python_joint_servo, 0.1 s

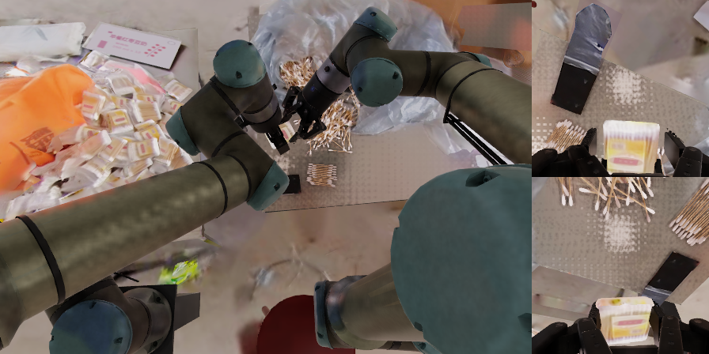R joints 85 -81 113 -106 -63 -124, 445 -81 122, -23 48 -85, -90 -43 0, 53. L joints 39 -82 119 -142 -94 14, 428 -47 124, 11 -25 -96, 91 43 0, 71. Camera 79 5 762, 35 -3 -94, -4 -100 2
right.servo_j([1.482, -1.405, 1.971, -1.842, -1.096, -2.157])
right.gripper.move(0.053)
left.servo_j([0.681, -1.429, 2.069, -2.485, -1.647, 0.246])
left.gripper.move(0.071)

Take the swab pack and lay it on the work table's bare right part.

right.servo_j([1.457, -1.400, 1.962, -1.827, -1.103, -2.182])
right.gripper.move(0.012)
left.servo_j([0.688, -1.464, 2.097, -2.478, -1.649, 0.253])
left.gripper.move(0.072)
